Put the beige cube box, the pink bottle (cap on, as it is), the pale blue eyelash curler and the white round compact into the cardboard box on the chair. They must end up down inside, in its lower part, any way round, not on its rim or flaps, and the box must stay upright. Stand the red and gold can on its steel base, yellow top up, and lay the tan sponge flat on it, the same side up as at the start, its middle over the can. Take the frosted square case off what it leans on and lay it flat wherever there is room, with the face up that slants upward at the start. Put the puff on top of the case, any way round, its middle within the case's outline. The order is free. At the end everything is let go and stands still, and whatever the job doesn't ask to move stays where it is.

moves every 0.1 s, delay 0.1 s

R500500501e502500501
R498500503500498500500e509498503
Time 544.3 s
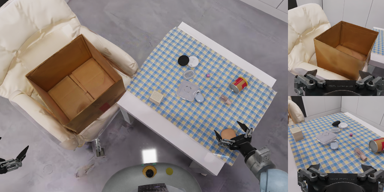C574 R584748289473561574593498536104e589706143 L388709268523559577596498473104e408674128

R495500505500496500500e519496506
R494500507500494500500e528493509
R493501509500492500500e535491513
R492502511499490499500e542488518
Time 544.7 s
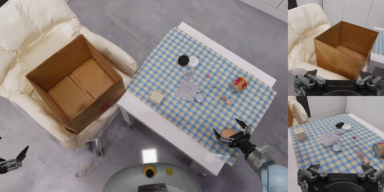C574 R581748291467560573591498542104e597704146 L388709268523559577596498473104e408674128

R491503512499489499500e547484523
R490503513499489499500e550480528
R489505513497489499500e551476533
R488505514497488498500e552472541
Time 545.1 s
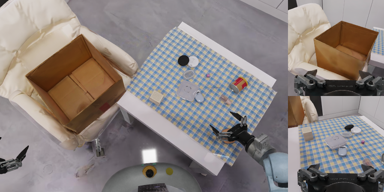C574 R577748297457562566583498556104e616697157 L388709268523559577596498473104e408674128

R489506515497487498500e550468546
R489507514495488498500e546465552
R490508515495489496500e541461557
R489508516495489496500e535459562
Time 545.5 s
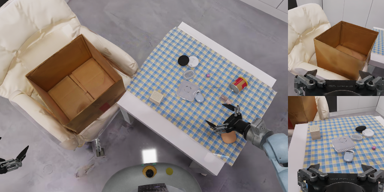C574 R571749303448566554572499570104e636683177 L388709268523559577596498473104e408674128

R490509517494489495500e528457565
R492509518495490494500e520456567
R491508519495491494500e512456567
R491510519495492494500e504457566
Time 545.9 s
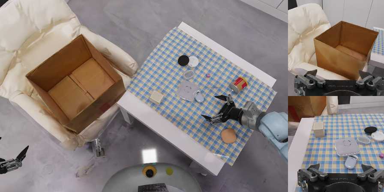C574 R566752310445573541560501580104e647666204 L388709268523559577596498473104e408674128

R492508521496493493500e497459564
R491508521497494493500e490463560
R490506521498495493500e485464556
R492506520498496493500e482467551
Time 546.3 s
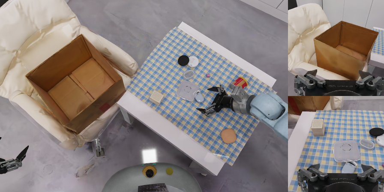C574 R561755319448580531552500585104e645649230 L388709268523559577596498473104e408674128

R492504519499496494500e479472545
R492504517499496494500e479476539
R493504515499497495500e480480532
R494503513500498496500e483485525
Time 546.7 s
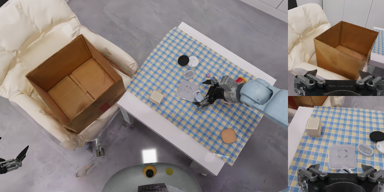C574 R557756326453584527547498588104e637638247 L388709268523559577596498473104e408674128

R497503509500499497500e487489517
R498501504e492494510
R500501502e497498504
hold
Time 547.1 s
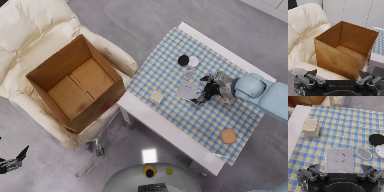C574 R555757329455586526545497589104e632634254 L388709268523559577596498473104e408674128

hold
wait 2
R497503502
R495507502
R491517503500499499500
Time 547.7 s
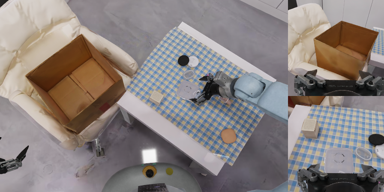C574 R554758329455586526546497589104e631634256 L388709268523559577596498473104e408674128

R488524505
R488525505
R490523506
R493516504
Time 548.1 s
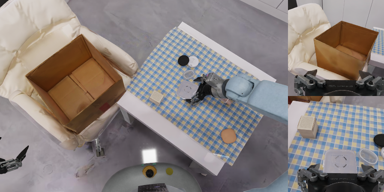C574 R550766331456586526545496589104e627637264 L388709268523559577596498473104e408674128

R497509502
R499504502
R499502502
R499501501500500499460
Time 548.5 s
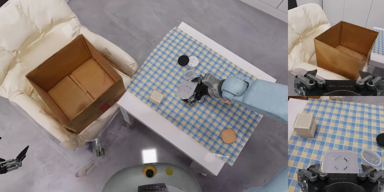C574 R548770332456586526545496589104e624638267 L388709268523559577596498473104e408674128

R500500500500500499460
R500500499500500500460
R500500499499500500460
R500500499499500500460
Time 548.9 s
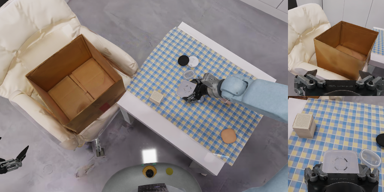C574 R548770333456586526545496589085e624638268 L388709268523559577596498473104e408674128

R500500500500500500460
R500496500
R500491500
R500480499
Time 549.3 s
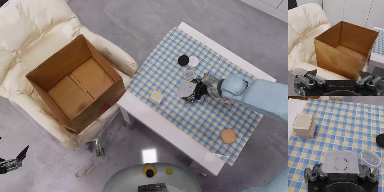C574 R548769333456586526545496589085e624638267 L388709268523559577596498473104e408674128

R500472498
R499468499
R499468499
R500482499
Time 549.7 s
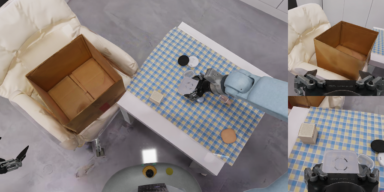C574 R548758333457586526545496589085e627633262 L388709268523559577596498473104e408674128

R500495499
R501501497
R500501497
R500501498
R501500498
R501500498
R501501498
R501501498
R501501498
R501501498
R500501498
R500501498
hold
R496501501500498500490
R491501503500497501490
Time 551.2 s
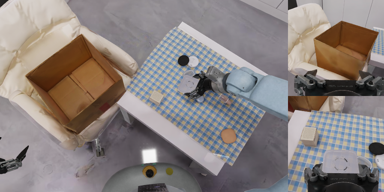C574 R548755333456586525544496589085e627632261 L388709268523559577596498473104e408674128

R481501510500495502490
R474501514500493503490
R471502516501492504490
R473503517501492503490
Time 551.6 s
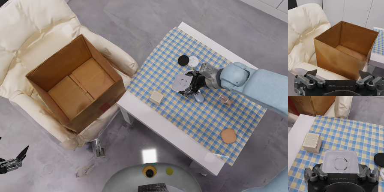C574 R539756336451585521537498593085e621633268 L388709268523559577596498473104e408674128

R473505516501492503490
R472504517501492504490
R473507516501493503490
R473507517501493503490
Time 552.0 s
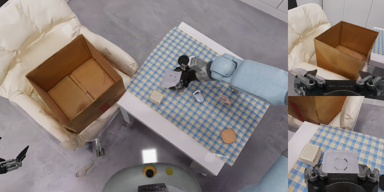C574 R527758342444582516525499597085e613636277 L388709268523559577596498473104e408674128

R472508516500492503490
R475510517501493503490
R485506512501496502490
R489508509500496502490
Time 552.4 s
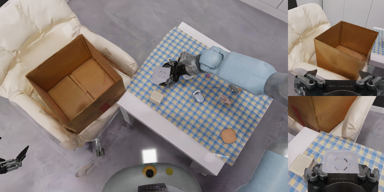C574 R516761347440579510515499599085e603642285 L388709268523559577596498473104e408674128

R486509509501495502490
R490508507501497501490
R494505505500498501490
R495505505
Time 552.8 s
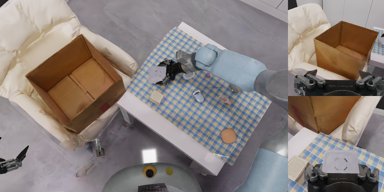C574 R512764349437578507510499599085e598646288 L388709268523559577596498473104e408674128

R494506504501498501490
R494506503501497501490
R497507502
R498506502
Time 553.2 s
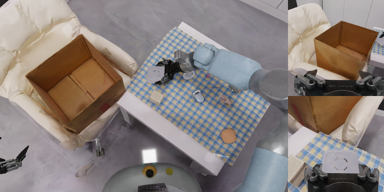C574 R510767350436577505507499600085e596649289 L388709268523559577596498473104e408674128

R500506501
R499505501
R499505501
R499505501
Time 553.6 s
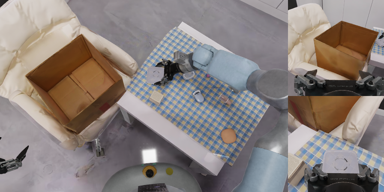C574 R510769350436577505507499600085e595650290 L388709268523559577596498473104e408674128

R500504501
R500501501500500501520
R500500501500500500520
R500500501500500500517
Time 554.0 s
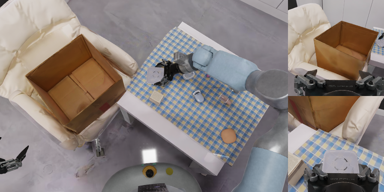C574 R510771350436577505507499600092e595651290 L388709268523559577596498473104e408674128

R499500501500500500506
hold
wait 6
R504491500
R507482500
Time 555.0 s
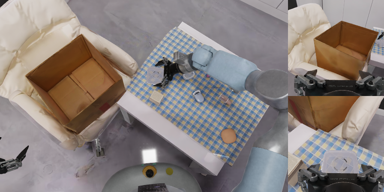C574 R510770350436577505507499600103e595650290 L388709268523559577596498473104e408674128

R520473506499500493500
R530470510498500486500
R530472517499500483492
R528480516498499482492
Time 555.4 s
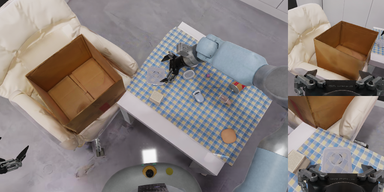C574 R518760353447585503507501600103e595642289 L388709268523559577596498473104e408674128

R529487518498499482488
R531488522499500483492
R533492522501500483490
R532495522503500483493
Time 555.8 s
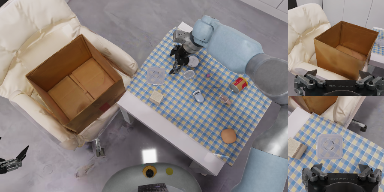C574 R530755359470595499506503600090e585634291 L388709268523559577596498473104e408674128

R520498513502500490500
R516501511503500492494
R521504512503500490495
R514502510502499492500
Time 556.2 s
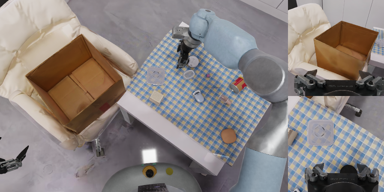C574 R539755365486599502506498600083e579632292 L388709268523559577596498473104e408674128

R511502507502500494500
R511503505502500495500
R510504504501500495500
R509504505501500495500e499506502
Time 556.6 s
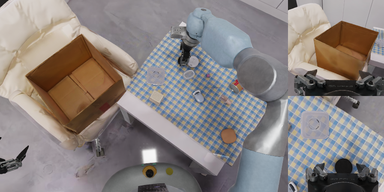C574 R543756368494600505506495600081e576632293 L388709268523559577596498473104e408674128

R506503503501500497500e503506501
R503503502500501498500
R506503503501500497500
R506504503501500497500
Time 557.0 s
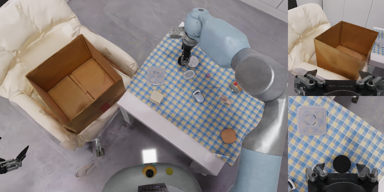C574 R545757369498600506506494600081e576634293 L388709268523559577596498473104e408674128

R507504503500500497500
R506505503500500497500
R506504503501500497500
R505503502
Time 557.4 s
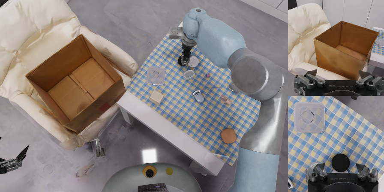C574 R546759370502600506505494600081e574635294 L388709268523559577596498473104e408674128

R503501501
R502501501
R502500501
R502500501
R503500500
R503500500
R503500500
R503500501
R503500501
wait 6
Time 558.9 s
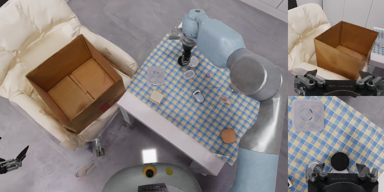C574 R547759370503600507505493600081e573636294 L388709268523559577596498473104e408674128

hold
R501503500500499499500
R501506501500498499500
R500515501500495499500
R501521501500493499500
R501522499500496499500
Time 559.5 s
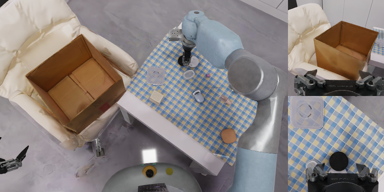C574 R548763371504600507500493600081e573638295 L388709268523559577596498473104e408674128

R500520500
R498513500e504515502
R498508500e506512501
R496504499
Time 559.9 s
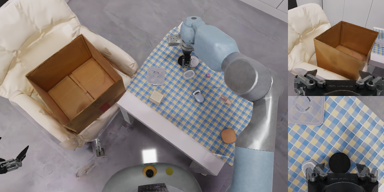C574 R549769371506600508498492600081e572643296 L388709268523559577596498473104e408674128

R498503499
R499501499499500501460
R498500499499500501460
R498500499500500500460
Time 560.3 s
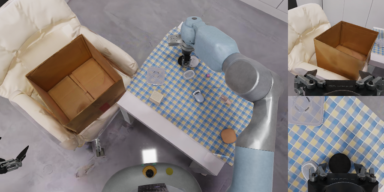C574 R549770371505600507498493600061e573644296 L388709268523559577596498473104e408674128

R498501499500500500460
R497501499500500501460
R497500499499500501460
R498501498499500500460
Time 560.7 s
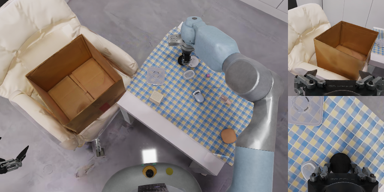C574 R549770371505600508499493600047e573644296 L388709268523559577596498473104e408674128

R497496499
R497492499
R498481499
R499473498
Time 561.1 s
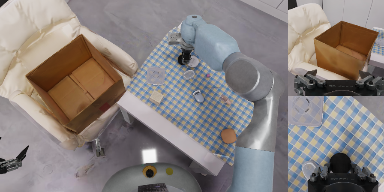C574 R548767371505600507499493600047e573643295 L388709268523559577596498473104e408674128

R499468499e510481494
R499469499e510482494
R496482499
R496494499
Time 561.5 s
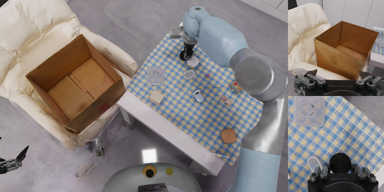C574 R549756372505600507499493600047e576636294 L388709268523559577596498473104e408674128

R498501497
R498501498
R498501498
R498501498
R498501498
R498501498
R498501498
hold
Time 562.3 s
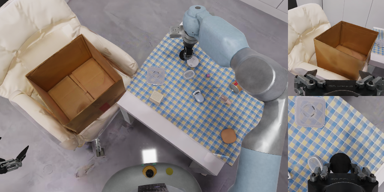C574 R548755371505600507499493600047e576635293 L388709268523559577596498473104e408674128

hold
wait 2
R495500497500500502490
R491499495500500503490
R483498491500501505490
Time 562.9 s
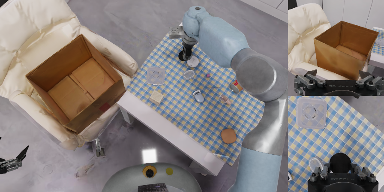C574 R547756370504600507499493600047e577635293 L388709268523559577596498473104e408674128

R476497487499501507490
R474497484499501508490
R474496485499501508490
R473496484499501508490
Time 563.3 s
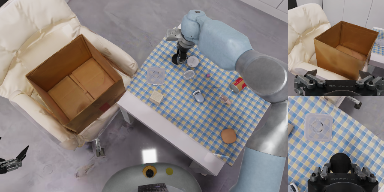C574 R538755365494600506501494600047e581634292 L388709268523559577596498473104e408674128

R473497484499501508490
R473499483499501508490
R473500484499501508490
R473502484499501508490
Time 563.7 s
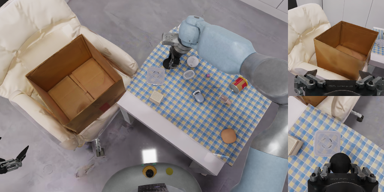C574 R527754359482598505504496600047e584633291 L388709268523559577596498473104e408674128

R474504484499501508490e502499499
R485503489499500505490e498496500
R490505492499500503490
R487507493500501505490
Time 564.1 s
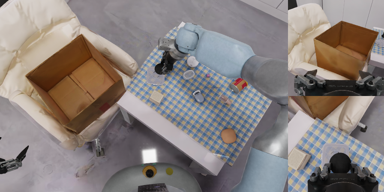C574 R518755353473596503505498600047e586634290 L388709268523559577596498473104e408674128

R490507493500500504490
R494505495
R493504498500500502490
R493507497499501503490
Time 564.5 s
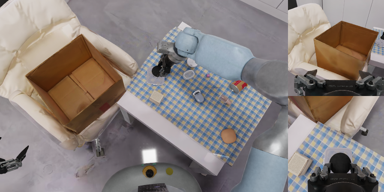C574 R515758351469595503506498600047e587635291 L388709268523559577596498473104e408674128

R494508497499501503490
R497504499e498500501
R499503501e497498501
R501505502
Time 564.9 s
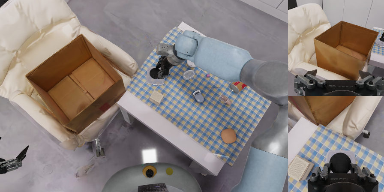C574 R513760350466594502507500600047e587637291 L388709268523559577596498473104e408674128

R501506501
R500506501
R500506502
R500506502
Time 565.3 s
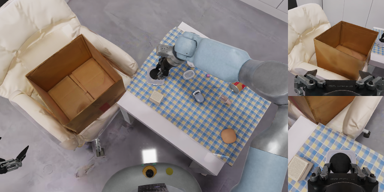C574 R513762350466594502507500600047e586638291 L388709268523559577596498473104e408674128

R501505502
R501502501501500500531
R501501501501500500531
R501501500500500500526
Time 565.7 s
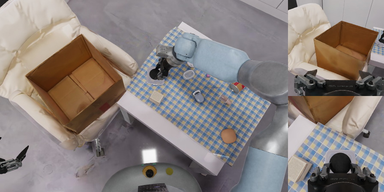C574 R512763350466594503507499600058e586639292 L388709268523559577596498473104e408674128

R501500501500500500509
hold
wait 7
R502492500
R503483500
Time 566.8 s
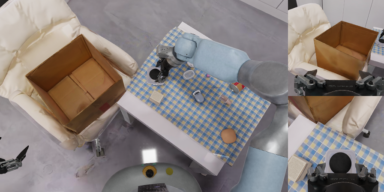C574 R513763350466594503507500600076e586638292 L388709268523559577596498473104e408674128

R514475505500495498500
R524473508500491495500
R529478515501490494500
R527485515500489494500
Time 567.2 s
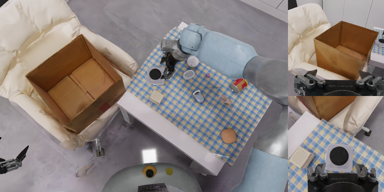C574 R519754351470595499497500600076e586633290 L388709268523559577596498473104e408674128

R530492516500489494500
R530494518501488494500
R531498517501489494500
R530501516501489494500
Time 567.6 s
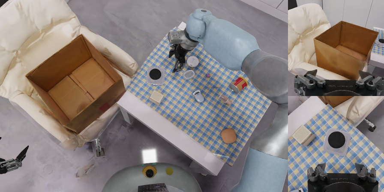C574 R531751357479598494479501598076e583632291 L388709268523559577596498473104e408674128

R530503516502489494500
R529504516503489495500
R529507514503488495505
R529509514503489495505
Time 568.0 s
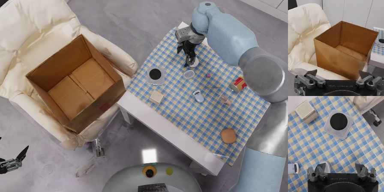C574 R544752363488599494462501593076e580634292 L388709268523559577596498473104e408674128

R516506508502494497500
R514506507502495497500
R515507508503493497500
R512506506502495498500
